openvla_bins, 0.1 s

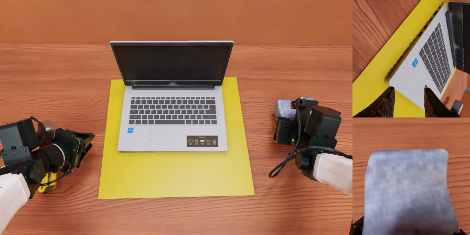R 325 12 777, 6 -36 93, 100 6 -3, 53. L -231 62 707, 43 -25 87, 35 -84 -41, 30. Camera 753, -1 -47 -88

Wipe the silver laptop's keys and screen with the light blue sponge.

121 127 129 128 129 128 115 128 128 128 128 128 128 79
